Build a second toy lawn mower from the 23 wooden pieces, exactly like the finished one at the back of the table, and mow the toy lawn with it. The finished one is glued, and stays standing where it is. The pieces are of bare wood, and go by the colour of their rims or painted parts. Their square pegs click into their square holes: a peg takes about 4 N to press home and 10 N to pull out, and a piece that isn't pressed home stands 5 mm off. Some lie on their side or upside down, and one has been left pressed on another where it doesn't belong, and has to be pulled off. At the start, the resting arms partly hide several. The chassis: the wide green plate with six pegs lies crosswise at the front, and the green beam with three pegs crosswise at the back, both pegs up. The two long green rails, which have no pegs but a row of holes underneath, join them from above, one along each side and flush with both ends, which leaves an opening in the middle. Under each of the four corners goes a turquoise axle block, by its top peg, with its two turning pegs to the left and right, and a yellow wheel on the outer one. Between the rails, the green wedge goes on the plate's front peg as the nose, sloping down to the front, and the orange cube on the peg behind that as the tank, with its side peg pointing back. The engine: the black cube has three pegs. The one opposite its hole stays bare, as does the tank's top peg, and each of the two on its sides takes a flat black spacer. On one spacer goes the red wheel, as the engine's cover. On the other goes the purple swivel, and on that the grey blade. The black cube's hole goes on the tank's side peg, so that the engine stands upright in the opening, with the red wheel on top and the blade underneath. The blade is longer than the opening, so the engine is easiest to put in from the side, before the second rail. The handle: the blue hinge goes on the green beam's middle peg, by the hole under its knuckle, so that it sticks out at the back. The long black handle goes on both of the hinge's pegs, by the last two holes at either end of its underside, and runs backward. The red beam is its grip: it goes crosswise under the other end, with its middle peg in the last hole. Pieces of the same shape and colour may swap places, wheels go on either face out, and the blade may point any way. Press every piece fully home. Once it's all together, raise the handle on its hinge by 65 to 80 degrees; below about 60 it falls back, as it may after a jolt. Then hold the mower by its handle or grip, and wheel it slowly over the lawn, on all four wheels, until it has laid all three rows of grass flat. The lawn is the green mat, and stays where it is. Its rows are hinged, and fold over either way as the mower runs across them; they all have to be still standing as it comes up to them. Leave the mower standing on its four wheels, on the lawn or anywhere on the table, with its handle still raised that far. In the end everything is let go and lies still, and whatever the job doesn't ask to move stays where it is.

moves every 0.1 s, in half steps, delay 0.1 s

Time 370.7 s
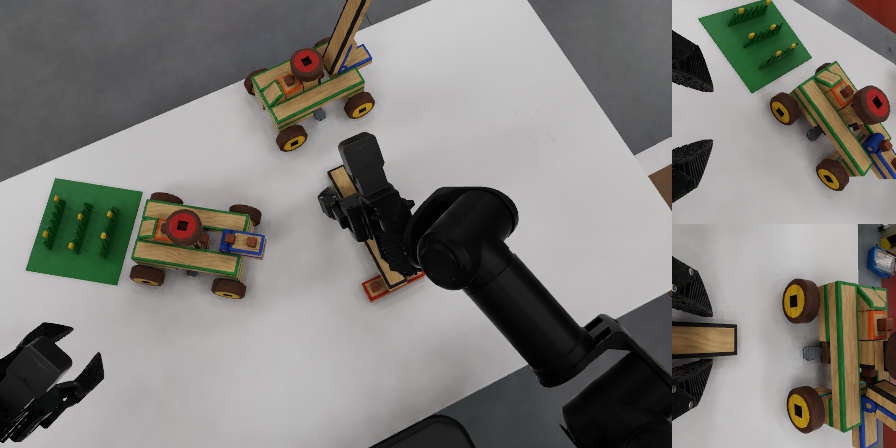C572 R500747348472576558591501542031e576687256 L410724281516581556571530436046e400653163

R504502501500500498470
R502502500500500498470
R502502499500500500470
hold
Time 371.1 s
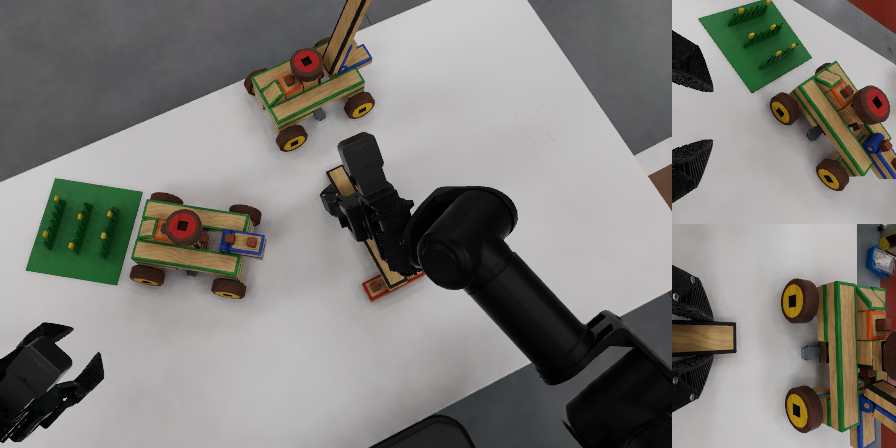C572 R500747349473576558590500543031e576686257 L410724281516581556571530436046e400653163

hold
hold
hold
R497468497500494500490 L531500506509492490508
R493434494500488500490 L562500510517486482508
